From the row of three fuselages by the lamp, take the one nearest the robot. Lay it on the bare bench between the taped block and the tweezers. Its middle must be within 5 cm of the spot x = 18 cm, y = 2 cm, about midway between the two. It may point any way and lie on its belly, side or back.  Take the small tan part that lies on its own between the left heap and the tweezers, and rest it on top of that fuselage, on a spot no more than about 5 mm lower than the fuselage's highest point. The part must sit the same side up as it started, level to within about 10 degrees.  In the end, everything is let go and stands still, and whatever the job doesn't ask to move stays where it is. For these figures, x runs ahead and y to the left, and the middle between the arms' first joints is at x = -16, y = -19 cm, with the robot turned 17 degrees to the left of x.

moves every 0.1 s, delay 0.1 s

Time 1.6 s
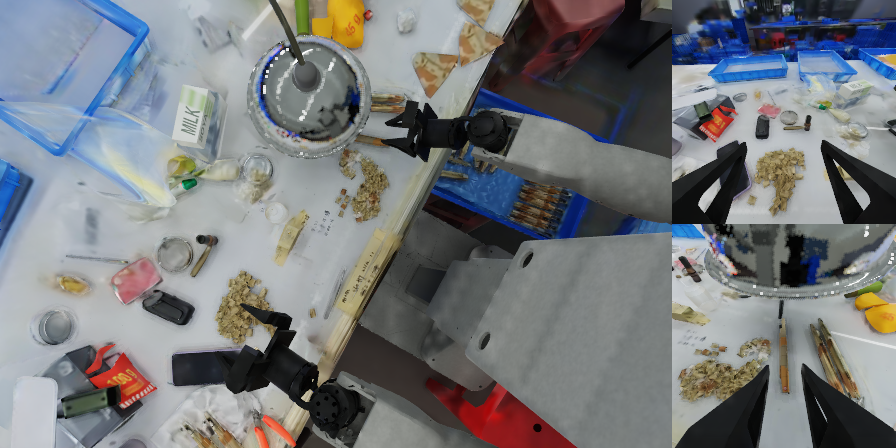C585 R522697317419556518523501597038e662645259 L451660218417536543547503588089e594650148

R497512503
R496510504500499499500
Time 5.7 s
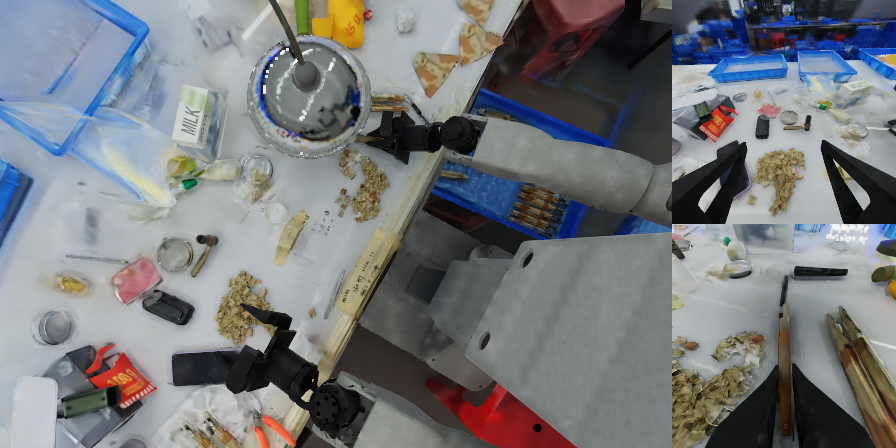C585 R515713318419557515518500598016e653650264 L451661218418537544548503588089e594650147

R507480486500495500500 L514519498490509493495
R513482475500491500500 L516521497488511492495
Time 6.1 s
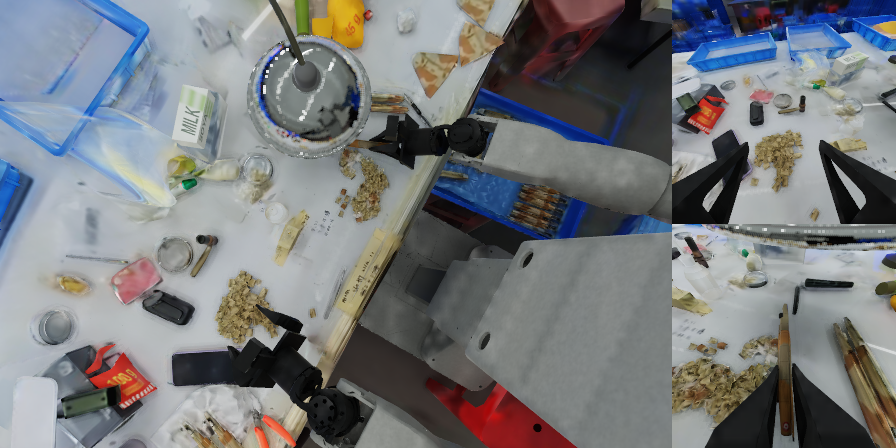C585 R518706311418557509511501599016e658647264 L456668217428551548559508581082e590649139

R510496470500489500500 L511512499492507495491
R511496464500486500500 L513515499491509494500
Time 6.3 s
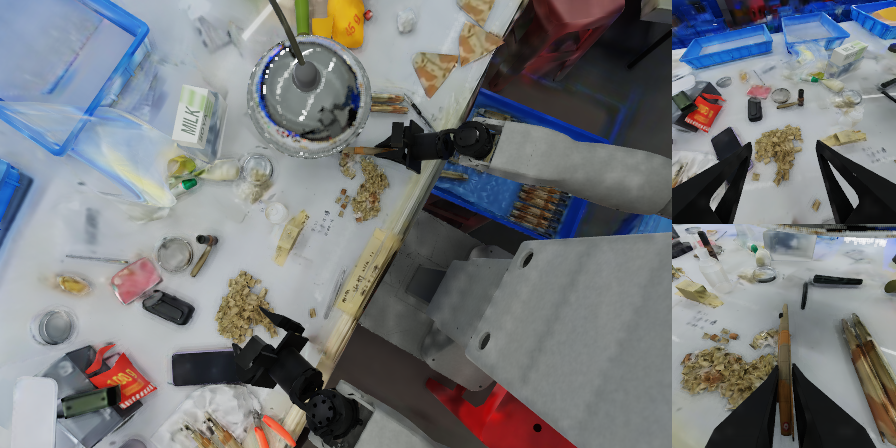C585 R519706305418557502504501600016e662646265 L459671218432556548562509578073e588648135

R509496480501492500500 L506508497494505497500
R507498481501492499500 L506508497494505497495
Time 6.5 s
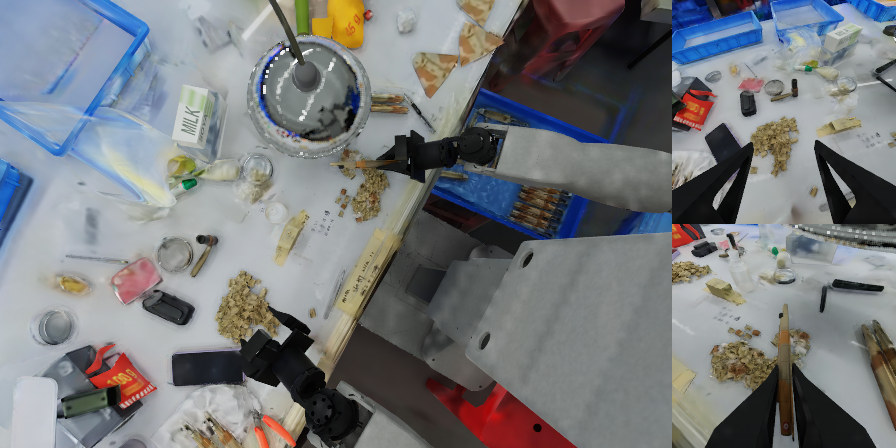C585 R521705299418557496496502600016e665644267 L460672217436560548566511574073e586648132

R505496472501489500500 L511513499492507494495
R505493462500486500500 L511515498491509494495
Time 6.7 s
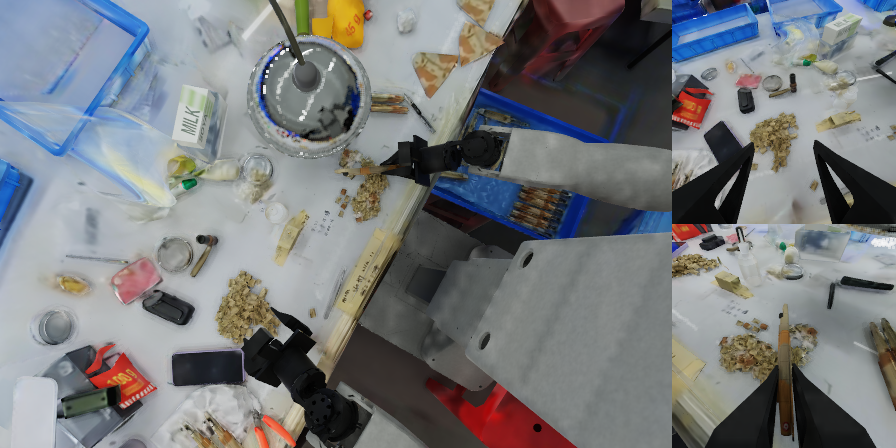C585 R522705294419558491489501599016e666643269 L463675217441565548570510571068e584647129

R504495480500492500500 L504508497494505497500
R499498481500493500500 L504508497494505497492
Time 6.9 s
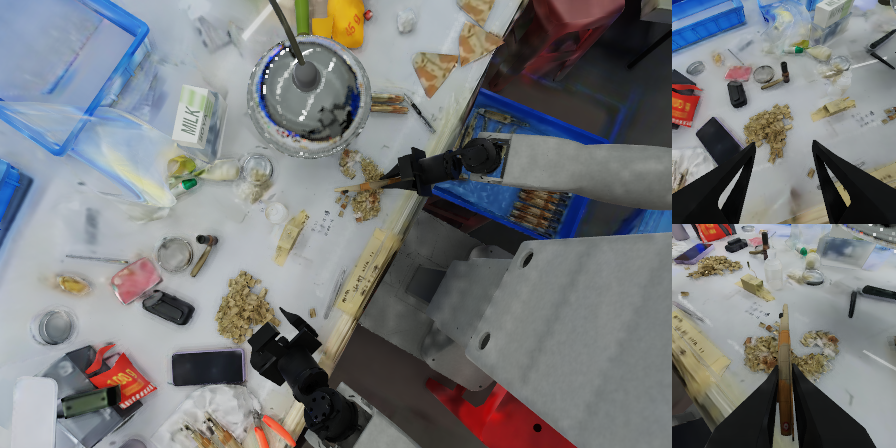C585 R523703288420557484482501598016e668642270 L465677217445569548573511567066e581646126

R492498472500491500500 L508513499493507495493
R489497463500488500500 L510515498491508494500
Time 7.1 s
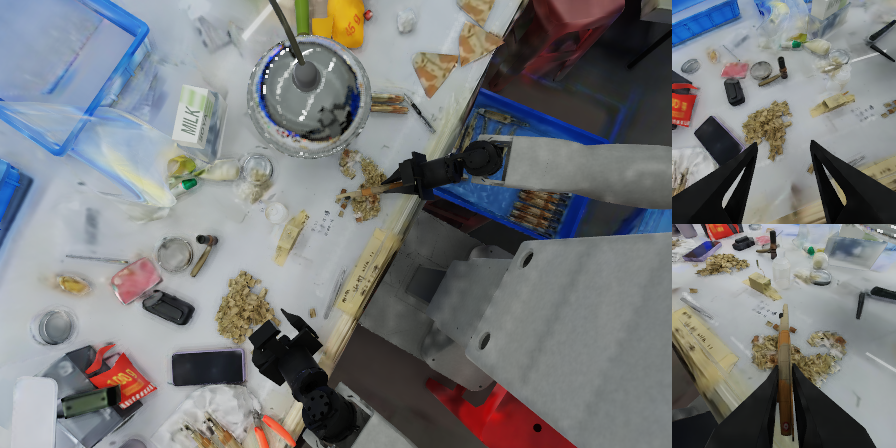C585 R522704282421558480476502597016e668642272 L467680217451573548577510563059e578646123

R490496481501493501500 L503509496493505497500
R484497487501495501500 L503508498494505497495
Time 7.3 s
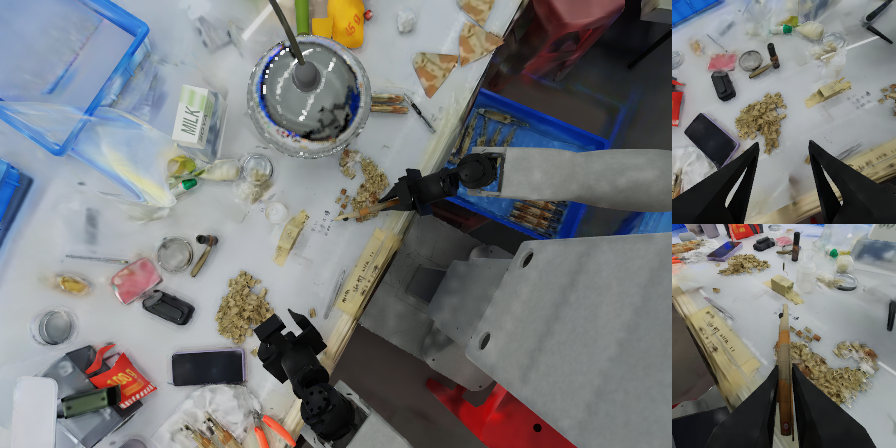C585 R520703275422557474469502595016e666643273 L469682217455577546579511560059e575645121

R478499483501494500500 L508512498493507495495
R472498475500493501500 L510515497491508494495
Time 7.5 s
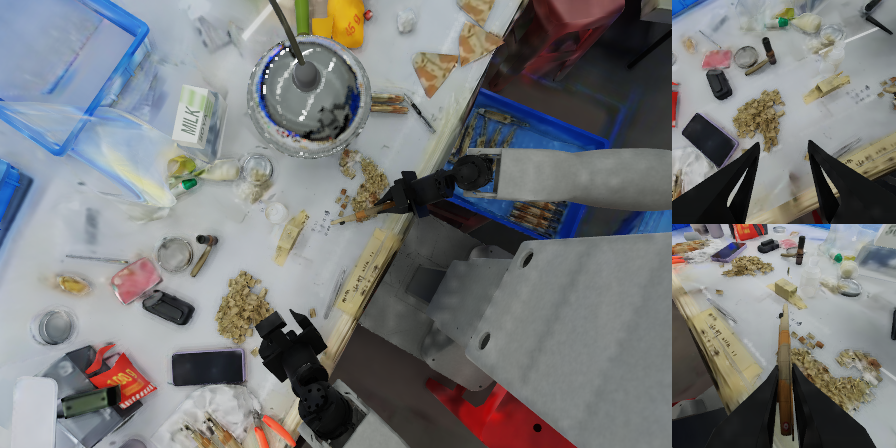C585 R517703272423557471465501594016e663644274 L471684217460580545582510556054e571644118

R480498486500496501500 L502509496493505497500
R480499487500497500500 L502509496496505499495
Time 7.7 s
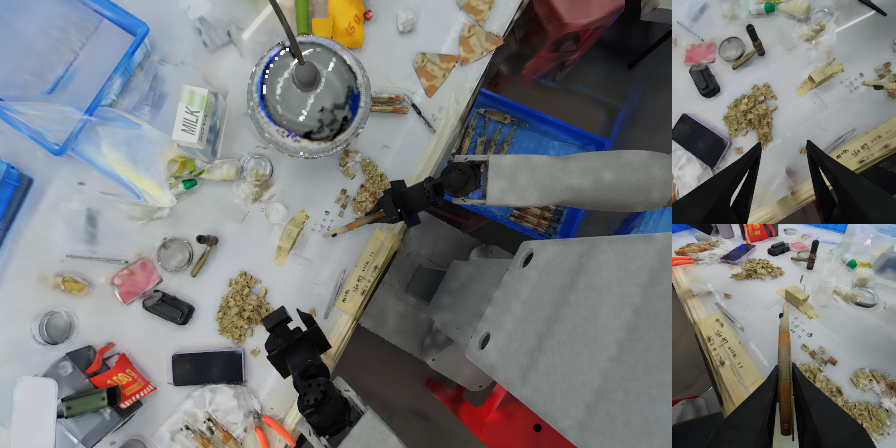C585 R512702268424556468462500592016e659647275 L472687216464583543586511551053e569644117

R487500492 L504507498496503497493e432468450
R494501495 L501503500496501497495e408457440
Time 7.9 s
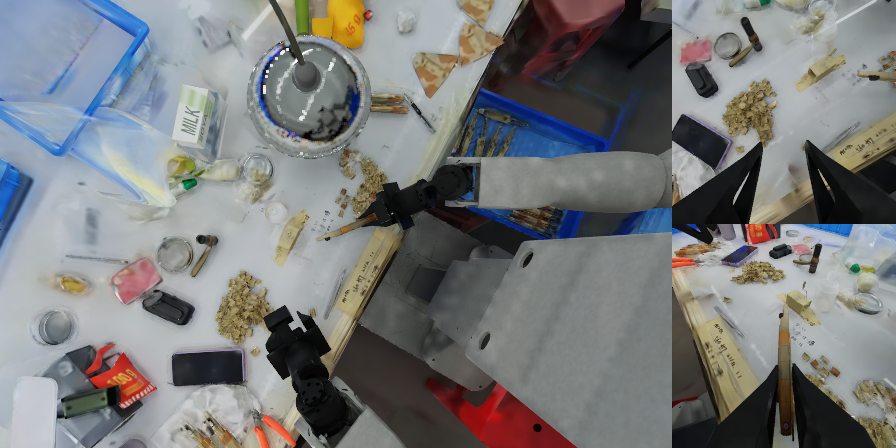C585 R510703265425557467460501592016e657648275 L474688217466583544586510550047e566643114

R487500490500497500500 L503507495492504495500e388446437
R477501481500495500500 L503512489487506494500e376439443
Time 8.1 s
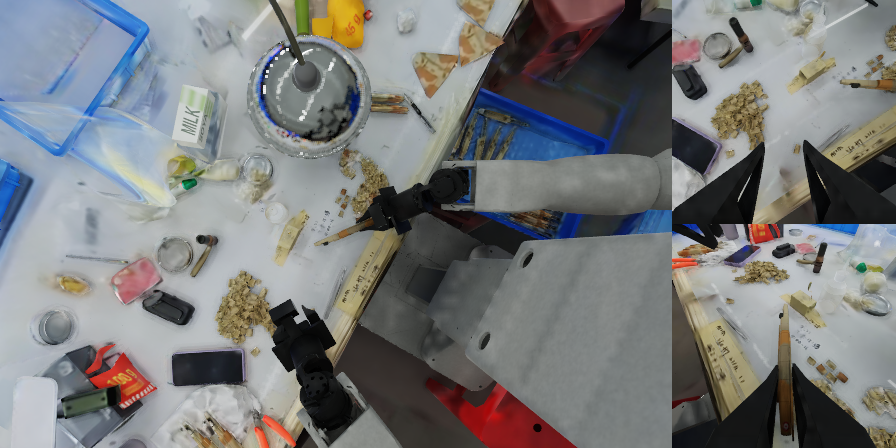C585 R509703264426558466459501591016e654649275 L475688220468584545587508548046e558640110

R478498485500496501500 L504514486487506494500e388443453
R476497486500497502500 L509520483484508492495e386440461
